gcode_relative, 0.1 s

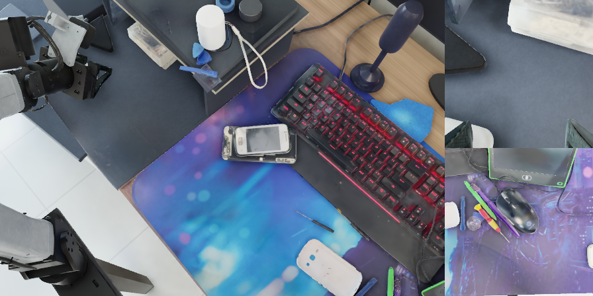R 276 -278 311, 44 0 -90, -2 -100 -1, 98. L 259 500 75, 70 22 -68, 35 -94 5, 58. Camera 159 8 746, 24 27 -93, 75 -66 0

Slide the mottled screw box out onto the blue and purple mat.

T2 G91 G1 X3.9 Y-0.5 Z-0.3 A-1.4 B-2.4 C2.8 S57.3
